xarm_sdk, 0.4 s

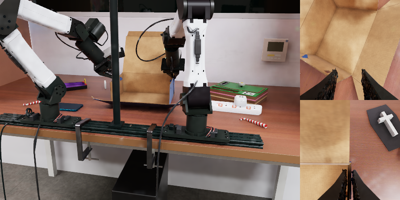R 438 -126 100, 64 0 -77, 2 -100 2, 5. L 235 95 140, 48 -48 -74, -87 -37 -32, 34. Camera -749 -257 367, 93 19 -31, 20 -98 1
right.set_servo_cartesian([437.6, -125.7, 100.4, 178.5, -39.6, 2.2])
right.set_gripper_position(50)
left.set_servo_cartesian([235.3, 94.6, 140.3, -156.5, -36.2, -81.3])
left.set_gripper_position(324)

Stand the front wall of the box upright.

right.set_servo_cartesian([435.2, -124.7, 98.8, 178.4, -39.2, 2.4])
right.set_gripper_position(9)
left.set_servo_cartesian([188.1, 85.6, 101.0, -156.7, -33.5, -96.0])
left.set_gripper_position(332)
